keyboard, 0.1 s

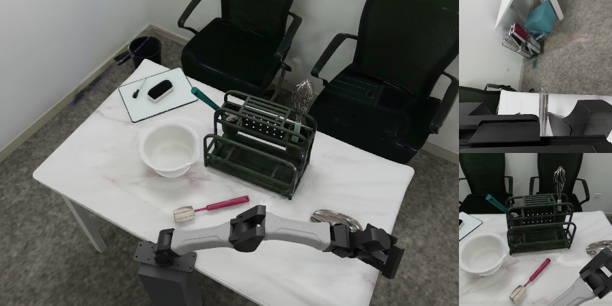R 457 1230 552, 76 59 26, -29 67 -68, 60. Camera 1302, 0 81 59, 100 0 0

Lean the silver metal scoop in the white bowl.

-
